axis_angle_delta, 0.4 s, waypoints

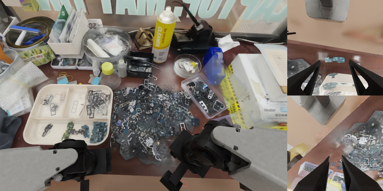R 368 -151 90, -1 0 -100, 71 71 -1, 33. L 361 123 24, 1 -1 -100, -9 100 -1, 79. Camera 323 -8 586, 45 -6 -89, -4 -100 5

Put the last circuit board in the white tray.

right gripper: 3.3
left position: -0.1 0.1 -0.4; rotation: 0.73 0.62 -0.29 0.3; gripper: 8.1
